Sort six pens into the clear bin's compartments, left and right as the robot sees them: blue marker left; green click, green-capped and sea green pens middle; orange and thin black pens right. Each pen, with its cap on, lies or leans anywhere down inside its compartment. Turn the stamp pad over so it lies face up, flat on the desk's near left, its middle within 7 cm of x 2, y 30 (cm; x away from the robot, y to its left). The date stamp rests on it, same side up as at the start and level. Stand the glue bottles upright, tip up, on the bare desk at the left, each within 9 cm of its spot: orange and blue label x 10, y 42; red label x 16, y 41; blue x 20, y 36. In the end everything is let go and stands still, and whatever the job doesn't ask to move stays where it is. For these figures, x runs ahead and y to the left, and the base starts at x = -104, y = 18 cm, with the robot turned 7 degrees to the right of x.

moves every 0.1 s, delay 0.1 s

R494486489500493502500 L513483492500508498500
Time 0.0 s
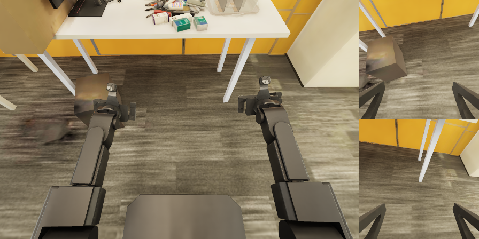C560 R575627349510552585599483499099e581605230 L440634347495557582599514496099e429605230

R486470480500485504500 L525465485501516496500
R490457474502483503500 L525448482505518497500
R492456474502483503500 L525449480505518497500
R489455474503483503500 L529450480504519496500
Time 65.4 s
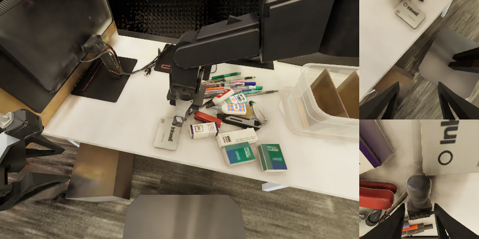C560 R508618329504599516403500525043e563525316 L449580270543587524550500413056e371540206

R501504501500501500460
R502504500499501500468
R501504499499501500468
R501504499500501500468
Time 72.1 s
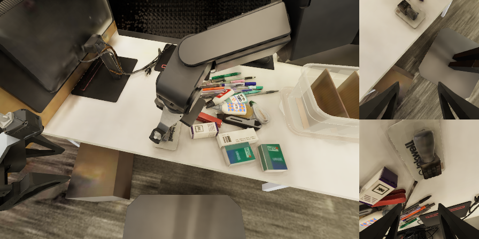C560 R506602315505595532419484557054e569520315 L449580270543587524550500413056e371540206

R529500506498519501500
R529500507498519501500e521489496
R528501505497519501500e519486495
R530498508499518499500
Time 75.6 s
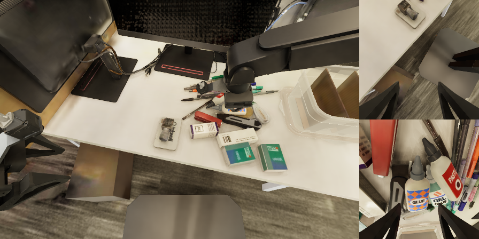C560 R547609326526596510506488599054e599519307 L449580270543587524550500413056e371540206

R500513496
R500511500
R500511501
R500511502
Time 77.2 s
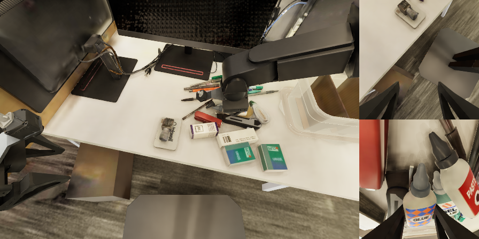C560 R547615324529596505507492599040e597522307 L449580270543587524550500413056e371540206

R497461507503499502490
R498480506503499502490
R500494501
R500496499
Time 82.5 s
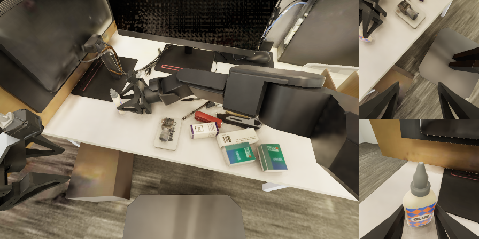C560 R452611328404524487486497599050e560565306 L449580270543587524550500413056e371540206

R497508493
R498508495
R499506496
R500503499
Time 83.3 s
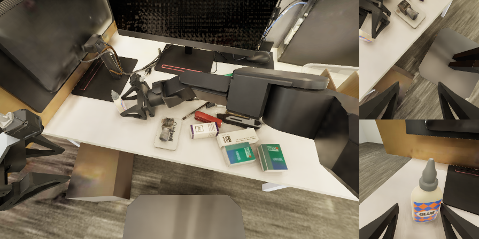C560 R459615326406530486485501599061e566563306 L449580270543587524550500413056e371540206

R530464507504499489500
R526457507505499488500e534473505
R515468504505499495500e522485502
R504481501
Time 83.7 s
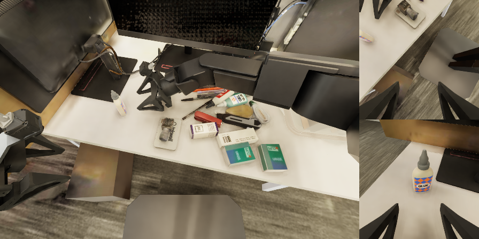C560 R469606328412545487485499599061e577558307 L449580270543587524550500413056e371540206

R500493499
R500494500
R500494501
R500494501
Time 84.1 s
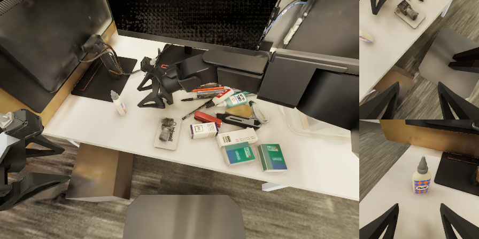C560 R470604328411545488485498599061e579557307 L449580270543587524550500413056e371540206

R500495501
R500495501
R501497502
R501498502
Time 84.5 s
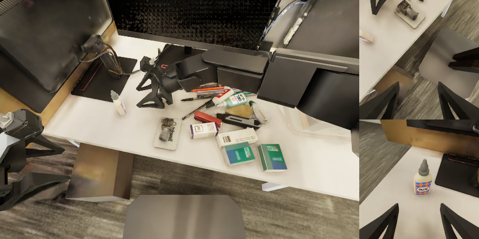C560 R469603328411544487485498599061e579557307 L449580270543587524550500413056e371540206

R501500502
R501501502
R501501501
R501501501
R501500501
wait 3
R510501503501498492489
R521501505502495485489
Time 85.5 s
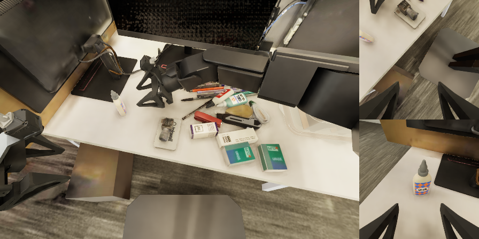C560 R471603328413548486484499599057e579554308 L449580270543587524550500413056e371540206

R525498509505495483493
R525500508505496482500
R524502502503494482500
R523501502503493483500
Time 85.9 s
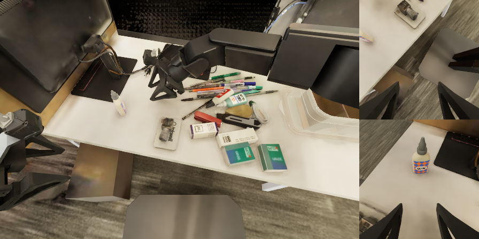C560 R482603331430570484476499597050e580544311 L449580270543587524550500413056e371540206

R523500506504495483500
R524502507504495482500
R524502506503495482500
R523502507503496482500e492483504
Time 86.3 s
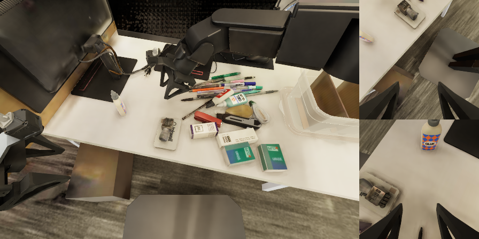C560 R493603333452586483469502595050e579534313 L449580270543587524550500413056e371540206

R521502506504494482500e490485504
R519502504503494483500
R520501506504494483500
R521500507504495482500
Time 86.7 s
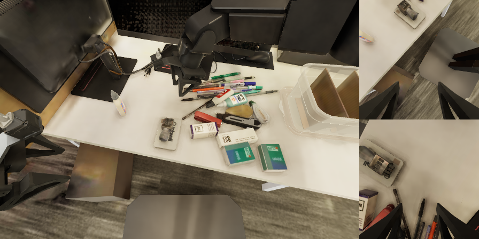C560 R502603335474595484463506593050e576528314 L449580270543587524550500413056e371540206

R521501506503495482500
R521501506504494482500
R521501506504495482500
R522501506503494482500
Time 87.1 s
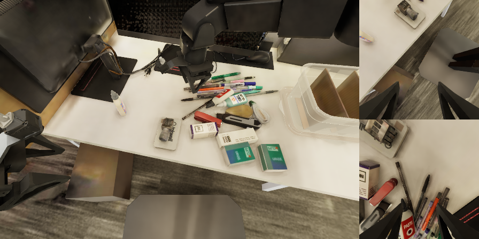C560 R512602337500599488459511591050e571521315 L449580270543587524550500413056e371540206

R521501506503494482500
R521501507504495482500
R522500507504494482500
R522500506503494482500
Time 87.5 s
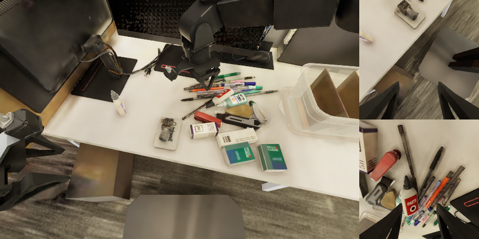C560 R523602340527596493456518588050e565516315 L449580270543587524550500413056e371540206

R522500506504495481500
R523500507504494481500
R522503505503494483500
R519506505503496485500
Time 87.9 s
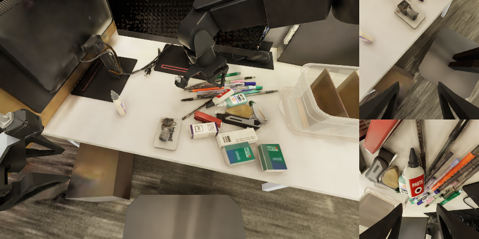C560 R533602342551586501455526586050e558513315 L449580270543587524550500413056e371540206

R513506503502497490500
R506510500501498495500
R503513498
R503514497
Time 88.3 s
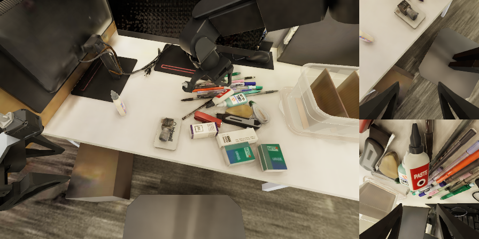C560 R539602344561579506456528585050e556514315 L449580270543587524550500413056e371540206

R503516495
R502515495
R503513496499500499500
R504513496
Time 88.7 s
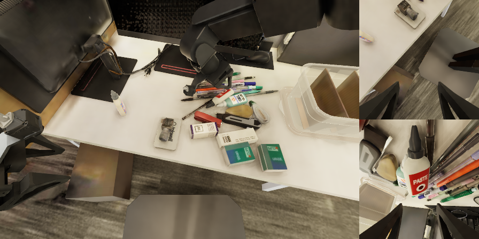C560 R539606343561579506455529585050e556516316 L449580270543587524550500413056e371540206

R504513497
R504511497
R502508497
R501507498
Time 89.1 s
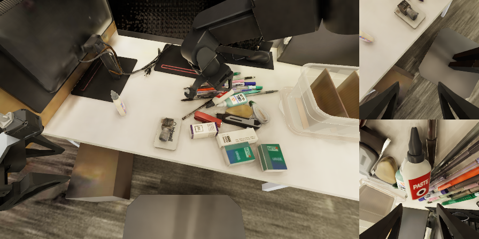C560 R540607343561579506455529585050e556518316 L449580270543587524550500413056e371540206

R501506497
R501506497
R501506497
R501506498
R500503499
R500501500
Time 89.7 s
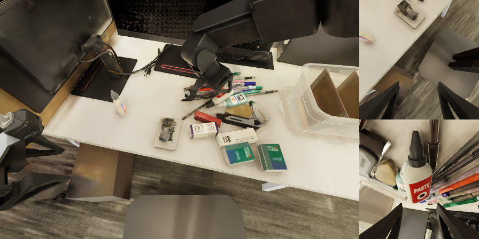C560 R541609342562579505455529585050e557519316 L449580270543587524550500413056e371540206

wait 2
R502504498502497501500
R503507496505495502500
R503511489501497502500
R500513489498498501500
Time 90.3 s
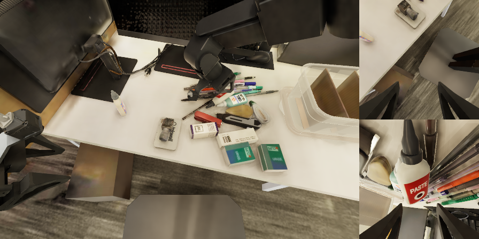C560 R543611343561578511453524585050e559520316 L449580270543587524550500413056e371540206

R499513493
R500511495
R501510497
R502511497
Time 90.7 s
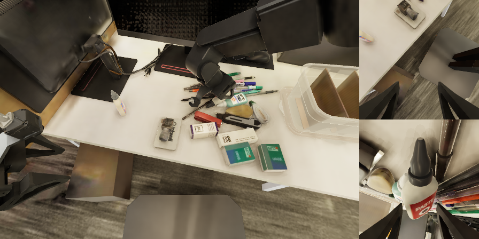C560 R544615341561578511452525584050e561522316 L449580270543587524550500413056e371540206

R501507498e507510500
R500502500e506506500
R499501500499501502460
R499500500500500501460
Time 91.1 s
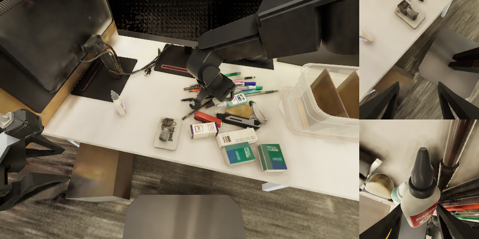C560 R544616341561579511451526583038e562525316 L449580270543587524550500413056e371540206

R500501500501500500462
R500501500500500500463
R500501500500500500463
R498495502
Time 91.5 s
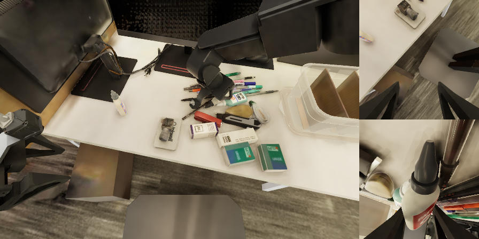C560 R544616341560579511452525584037e562525316 L449580270543587524550500413056e371540206

R496489504
R496471505
R496455506
R497462508503498500490
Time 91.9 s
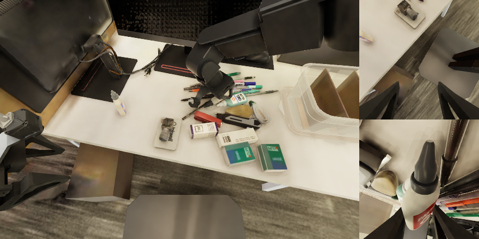C560 R542609341560580509453526584037e562521316 L449580270543587524550500413056e371540206

R501483505
R502499498
R500501497
R500501498
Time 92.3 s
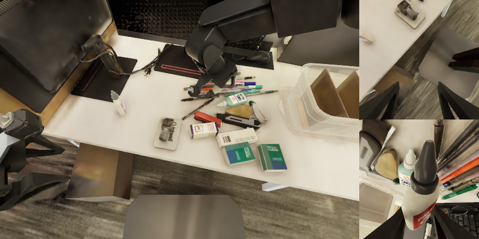C560 R542604343560580511452524585037e563515316 L449580270543587524550500413056e371540206

hold
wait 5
R488497499498502507490
R477494499497504515490
R472491502497505519490
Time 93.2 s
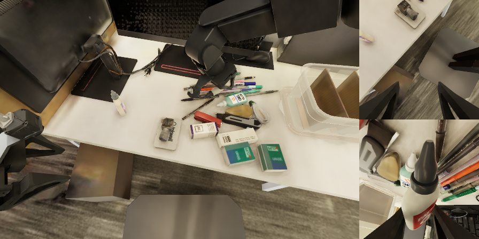C560 R538604341553585508451523584037e564515315 L449580270543587524550500413056e371540206

R474489504497506519490
R474489504497507519490e511496499
R474490504497507519490
R475489505498506518490
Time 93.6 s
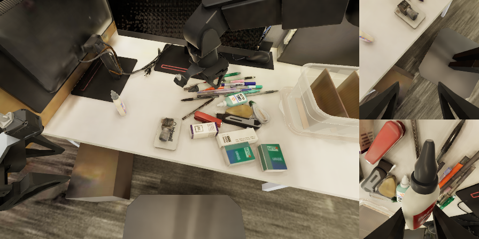C560 R527602340529596499451515586037e568515315 L449580270543587524550500413056e371540206

R474488506498507519490
R474491504497507519490
R474491504497506519490
R473493505497507519490
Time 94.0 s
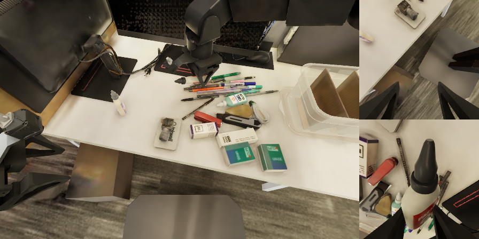C560 R517599340505600494453508588037e572516315 L449580270543587524550500413056e371540206

R473494505497507519490
R473497505497507518490
R473498505496507518490
R473501505496506518490
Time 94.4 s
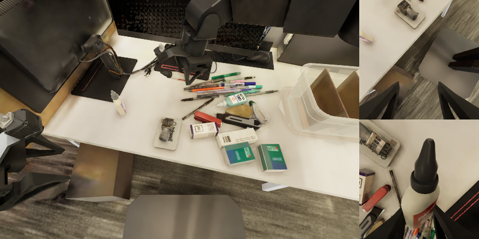C560 R503597340475596488459501591037e576524314 L449580270543587524550500413056e371540206

R473504505497507518490
R472506504496507518490
R471506503496506518490
R470506506496507518490e498534496
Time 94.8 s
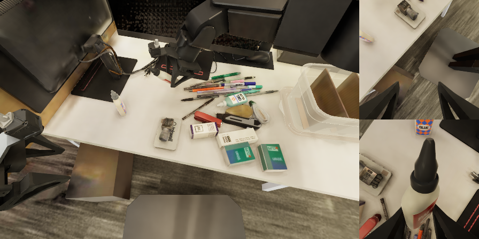C560 R493601340451586487467496594037e577535313 L449580270543587524550500413056e371540206

R467505503496506519490e494535495
R464505501495506520490
R467506502496505518490
R468505505496506518490
